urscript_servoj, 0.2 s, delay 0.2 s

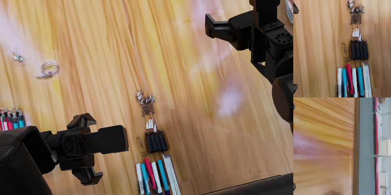R joints 11 -8 0 -122 -7 52 5, 456 -217 123, 79 14 -59, 15 -99 -3, 107. L joints -24 59 -72 -137 -3 61 -39, 214 130 59, -1 -30 -95, -100 5 -1, 105. Camera 151 30 878, 19 -4 -98, -20 -98 0
servoj([0.1942, -0.1318, 0.0064, -2.1304, -0.1211, 0.9158, 0.0848]) # right
rq_move(0) # right
servoj([-0.4167, 1.0330, -1.2587, -2.3887, -0.0549, 1.0648, -0.6828]) # left
rq_move(5) # left

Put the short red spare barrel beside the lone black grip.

servoj([-0.2031, 1.0597, -1.1352, -2.3873, 0.0848, 0.8623, -0.4777]) # left
rq_move(0) # left
